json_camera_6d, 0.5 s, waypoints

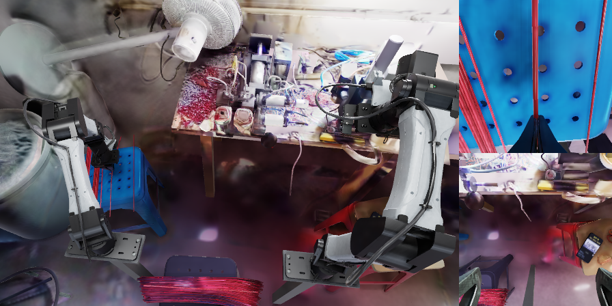R 331 -63 691, 1 11 99, 100 10 -2, 98. L -505 65 1193, -2 57 82, 99 -7 7, 2. Camera 838, 3 -56 -83
{"right": {"position": [0.331, -0.063, 0.691], "rotation": [0.096, -0.989, 0.111, 0.995, 0.095, -0.016], "gripper": 0.098}, "left": {"position": [-0.505, 0.065, 1.193], "rotation": [-0.103, -0.819, 0.564, 0.994, -0.074, 0.074], "gripper": 0.002}}

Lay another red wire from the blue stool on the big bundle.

{"right": {"position": [0.331, -0.063, 0.691], "rotation": [0.096, -0.989, 0.111, 0.995, 0.095, -0.016], "gripper": 0.098}, "left": {"position": [-0.505, 0.053, 1.177], "rotation": [-0.103, -0.818, 0.567, 0.994, -0.072, 0.077], "gripper": 0.000}}
